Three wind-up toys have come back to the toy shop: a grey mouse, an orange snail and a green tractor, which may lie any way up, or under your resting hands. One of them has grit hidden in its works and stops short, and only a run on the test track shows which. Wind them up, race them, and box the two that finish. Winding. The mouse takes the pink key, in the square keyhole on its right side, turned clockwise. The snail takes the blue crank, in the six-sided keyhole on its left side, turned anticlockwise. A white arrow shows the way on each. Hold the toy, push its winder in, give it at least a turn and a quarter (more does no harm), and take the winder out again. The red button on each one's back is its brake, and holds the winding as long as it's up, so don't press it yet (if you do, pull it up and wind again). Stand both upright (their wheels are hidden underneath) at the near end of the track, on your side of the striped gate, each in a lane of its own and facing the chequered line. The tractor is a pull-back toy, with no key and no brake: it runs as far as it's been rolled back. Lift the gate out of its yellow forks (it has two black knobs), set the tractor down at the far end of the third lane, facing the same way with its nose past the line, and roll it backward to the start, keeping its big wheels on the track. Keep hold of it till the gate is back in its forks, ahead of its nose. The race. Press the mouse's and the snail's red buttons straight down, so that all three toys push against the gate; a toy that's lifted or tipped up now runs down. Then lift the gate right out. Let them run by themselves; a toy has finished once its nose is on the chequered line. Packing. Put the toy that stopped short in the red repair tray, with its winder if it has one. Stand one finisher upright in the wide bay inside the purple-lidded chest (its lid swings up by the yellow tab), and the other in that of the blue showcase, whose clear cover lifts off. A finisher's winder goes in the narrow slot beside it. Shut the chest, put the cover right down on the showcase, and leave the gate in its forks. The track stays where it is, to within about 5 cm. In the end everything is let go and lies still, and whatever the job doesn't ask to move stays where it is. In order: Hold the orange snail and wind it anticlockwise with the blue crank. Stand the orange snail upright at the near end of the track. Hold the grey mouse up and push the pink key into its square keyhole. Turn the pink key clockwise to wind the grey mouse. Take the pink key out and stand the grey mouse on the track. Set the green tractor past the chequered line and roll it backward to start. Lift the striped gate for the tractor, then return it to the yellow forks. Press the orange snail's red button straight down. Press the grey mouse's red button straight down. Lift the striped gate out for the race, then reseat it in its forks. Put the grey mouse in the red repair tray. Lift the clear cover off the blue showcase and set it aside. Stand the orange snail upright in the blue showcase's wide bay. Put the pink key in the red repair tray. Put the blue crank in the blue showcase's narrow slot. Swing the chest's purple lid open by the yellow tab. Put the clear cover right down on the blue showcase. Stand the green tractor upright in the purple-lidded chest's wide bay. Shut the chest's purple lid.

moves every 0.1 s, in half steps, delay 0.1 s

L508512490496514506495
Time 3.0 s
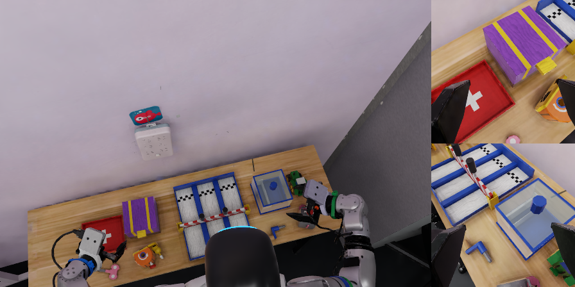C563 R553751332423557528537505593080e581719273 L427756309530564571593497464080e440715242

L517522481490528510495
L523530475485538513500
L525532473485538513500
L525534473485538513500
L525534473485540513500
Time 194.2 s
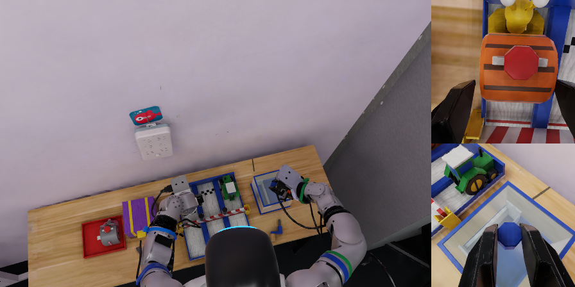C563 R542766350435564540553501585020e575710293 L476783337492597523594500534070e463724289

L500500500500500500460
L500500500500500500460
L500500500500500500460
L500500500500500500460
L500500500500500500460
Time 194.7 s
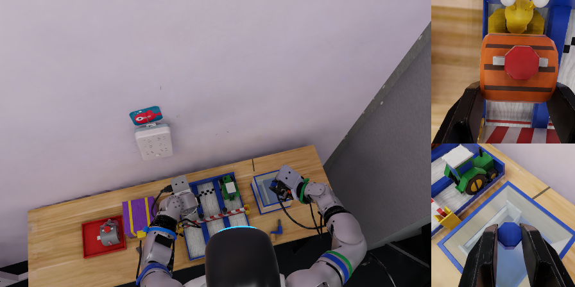C563 R542766350435564540553501585020e575710293 L476783337492597523594500534051e463724289

hold
hold
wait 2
R500496502 L498476500502502500490
R498492502 L496452500502504500490
R498486504502500502490 L488438507512512499490
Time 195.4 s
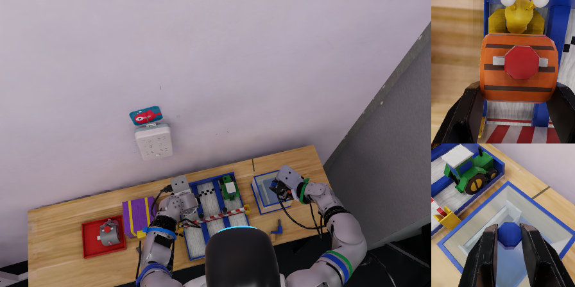C563 R543766350435565540553501585020e576710293 L476781337492597523594500533051e462724289

R496482506 L479438515520518497490
R494474508 L485460511516516497490
R490468508 L502478506508508496490
R488458507 L510492502502502494490
R486450509504498506490 L504494502
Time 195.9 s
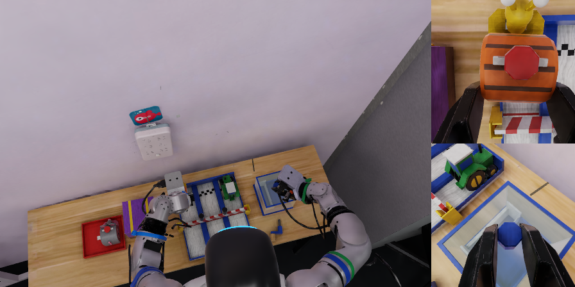C563 R544765349436567539553501585020e578708292 L472773339493595532597498525051e457724286

R484442509504498506490 L504496502
R484438509504498506490 L502496502
R486436507504500506490
R490436506504502506490
R516452501504510506490 Le508506498
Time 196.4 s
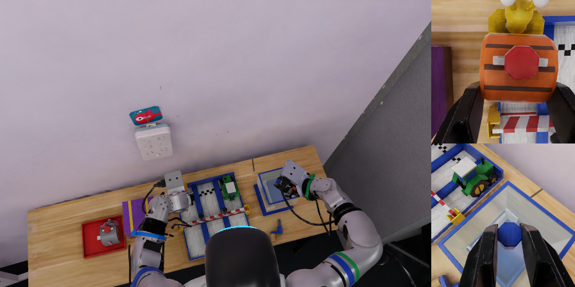C563 R545755349437568539554501584020e582701290 L473772339495595532597497525051e457724286

R540468498506520506490 Le510506498
R556486497506526508490
R556496495508526508490 L494500500
R556496501510526508490
R562498501510528506490
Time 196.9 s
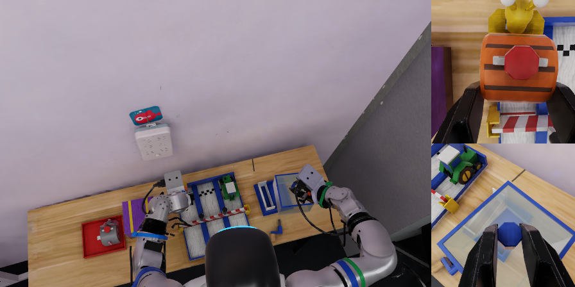C563 R558756345445568548567503574020e586698284 L473772339495595532597496525051e458725286

R564498503510528506490
R560496505510526504490
R544492510510520504490
R534496510508514504490
R526500509508512504490
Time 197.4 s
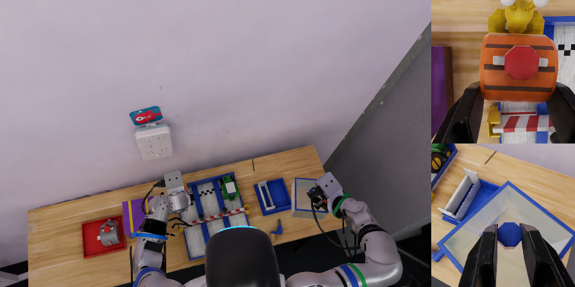C563 R572759342455567559580502560020e587698280 L473772339495595532597497525051e458725286

R522504509508510504490
R514502509508508504490
R514498511508506502490
R512498509506506502490
R510498508506506504490
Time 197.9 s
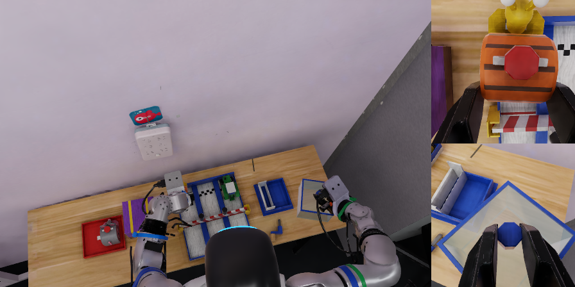C563 R576762342458567562583501555020e587700279 L473772339495595532597497525051e458725286

R508500508506506504490
R510500508506504504490
R506494510506502502490
R502490510506502502490
R498488510506502502490
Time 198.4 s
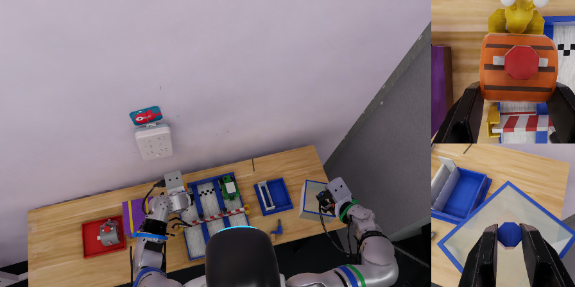C563 R579764341460567563585502553020e587702279 L473772339495595532597497525051e458725286

R498488510506502502490
R500488510506502502490
R500488510
R500490508
R502494504
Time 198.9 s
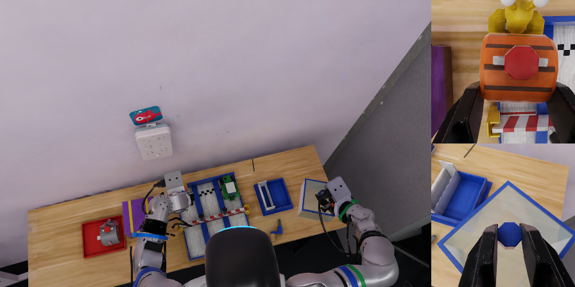C563 R578763342460565564585502552020e587702279 L473772339495595532597497525051e458725286

R502496502
hold
hold
hold
R498510502
R498516502
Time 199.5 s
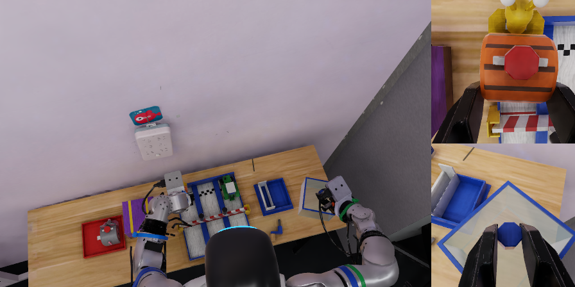C563 R579763343460564565586501552020e587703279 L473772339495595532597497525051e458725286

R498520502
R496518502
R496520500
R496520500
R496516500
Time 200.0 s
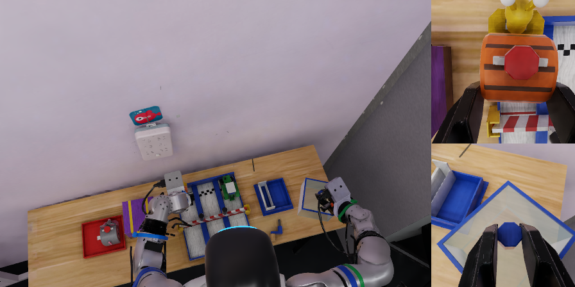C563 R579766343460564566586501551020e586706280 L473772339495595532597497525051e458725286

R496512498
R496508498
R492506498498496500520
R492506498498496500520
R494506498496496500516
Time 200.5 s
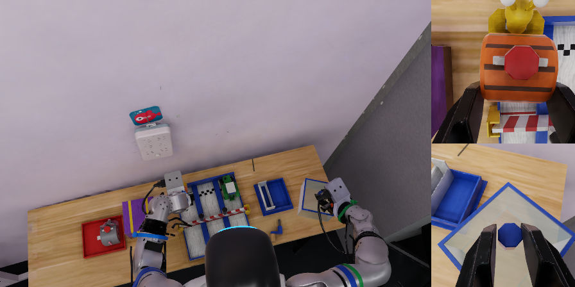C563 R579767344460564566586501551029e585707281 L473772339495595532597497525051e458725286

R494510494
R496510494
R496508494
R496504498
hold
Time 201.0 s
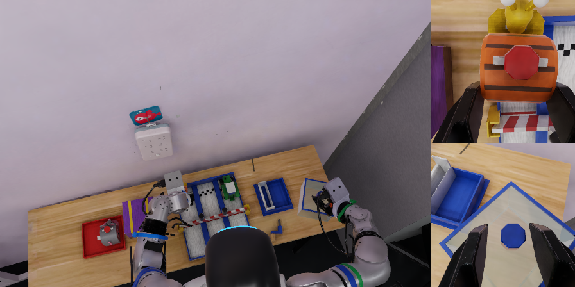C563 R578767343459565564585501552038e585707281 L473772339495595532597497525051e458725286

hold
hold
hold
L506492504512508511490
L510484506521516519490
L516478511529520525490
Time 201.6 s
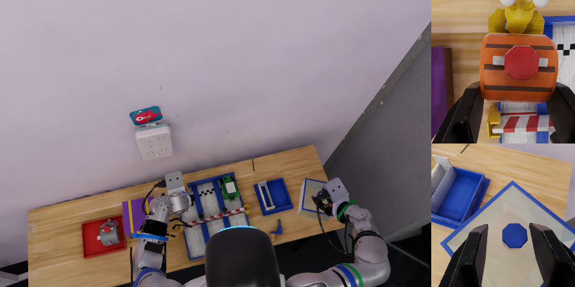C563 R578768343459565564585501553038e585706281 L473772339493593535597498522051e458725285

L515474513531522525490
R496470500500502502500 L513474513531520525490
R494440502 L513476513529520523490
R490438502500502506500 L510480510523514519490
R476438509499502512538 L508482508521514517490
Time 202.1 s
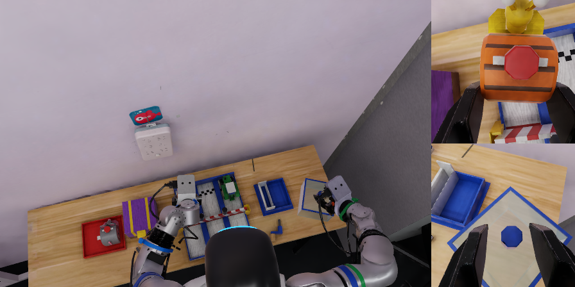C563 R578762343460566564585501552038e587701280 L476767341485582555599512508051e458727281

R469432513499506516538 L508484508521514517490
R467424514499506516524 L510482508523514517490
R457428514497508520506 L512482509523514517490
R451432516495508524500 L510480508523514519490
R451436518495510526500 L508480508523514519490
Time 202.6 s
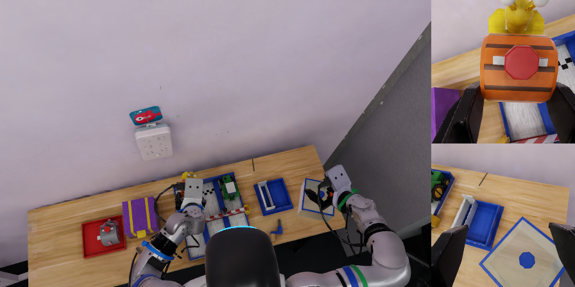C563 R570746346454562564586513549076e589691278 L479763343483569570597525499051e456728280

R441448519497512530500 L510480508525516519490
R433456521496514534500 L512478509527516521490
R445468517497510528500 L510482506521512517490
R439478517497510530500 L512480507523514517490
R429486517496512534500 L512478509527518521490
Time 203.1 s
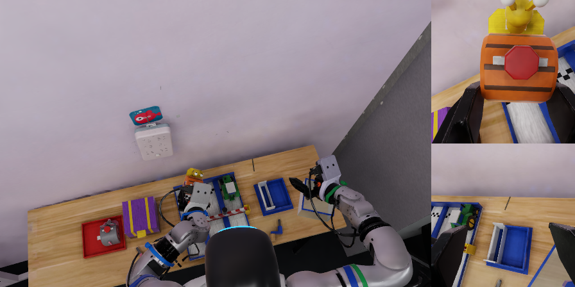C563 R560739349449555566586531541076e588690279 L481760344483556581593537494051e455728279

R445486513499510528500 L510480506523514517490
R443484511499510530500e498534502 L512480507523514517490
R433484511498512534500e498546502 L514474509527516519490
R446484507499510526500 L510478508523512515490
R446474509503510526500 L512478509525514517490
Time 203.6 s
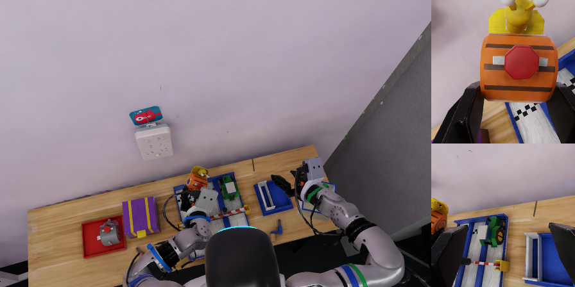C563 R546740350443547567579552532076e588697280 L484756345487540590586550490051e454727278

R436482501501512532500 L512476511527516521490
R448488500501510528500 L510480508523514517490
R446484495499512528500e490552492 L510478508523514517490
R438486493499514532500e483566487 L512476509527516519490
R448482494501508526500 L510478508523512517490
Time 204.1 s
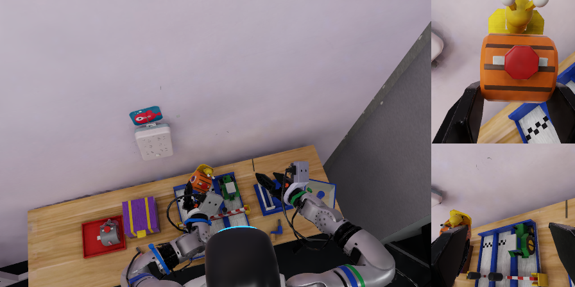C563 R531740348439536571567571521076e585706280 L486752347494523597577564490051e453726279

R452476496505510524500 L512478507525514517490
R443484485501512530500 L512476507527516519490
R449486484501510526500e471560481 L510478506523514517490
R449490480499510526500e465564474 L510478506525514517490
R443490477501510528500 L512476507527516519490
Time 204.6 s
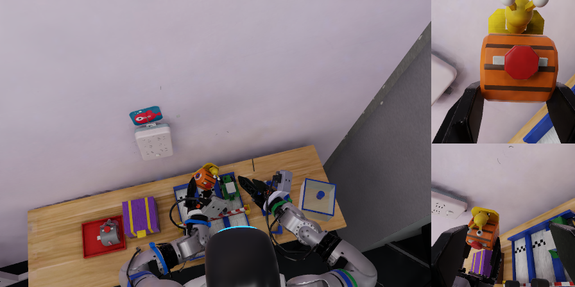C563 R520740345439526575554583515076e579719277 L489749348503508600567574492051e452725281

R451484482503508524500 L510478506523514517490
R459486480501508522500 L508478504521512515490
R459488476499508520500 L508480504521510513490
R455488476499506522500e457540474 L508480504521510513490
R465486480501506518500e461532474 L506484504517508513490
